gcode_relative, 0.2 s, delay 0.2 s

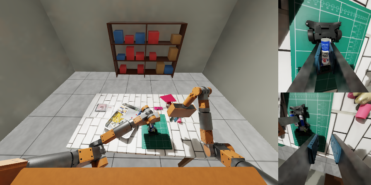R 447 -254 140, 1 20 -98, 10 -97 -20, 24. L 473 -95 46, 23 -20 -95, 11 -97 23, 13. Base. Camera 58 0 753, 75 0 -66, 0 -100 0

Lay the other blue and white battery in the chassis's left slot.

T1 G91 G1 X0.0 Y0.0 Z0.0 A0.0 B0.0 C0.0 S22.4
T2 G91 G1 X0.0 Y0.0 Z-1.2 A-0.1 B-0.1 C-0.1 S7.0
